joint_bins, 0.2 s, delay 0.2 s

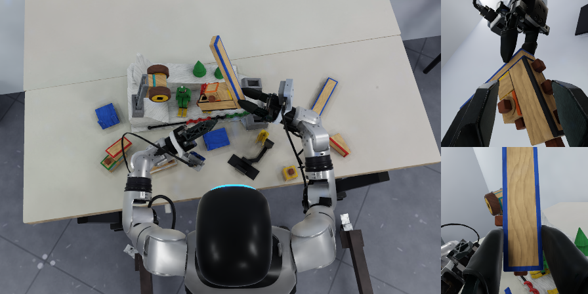R joints -44 -23 -4 11 43 28 58, 355 -31 197, 35 91 24, 92 -27 -29, 31. L joints -33 36 -4 15 84 -55 37, 309 43 151, 36 -88 32, 42 -15 -90, 45. Camera -32 36 1013, 31 -1 -95, -4 -100 0

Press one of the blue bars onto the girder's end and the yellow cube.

125 120 130 137 113 92 150 56 135 138 129 132 135 126 147 142
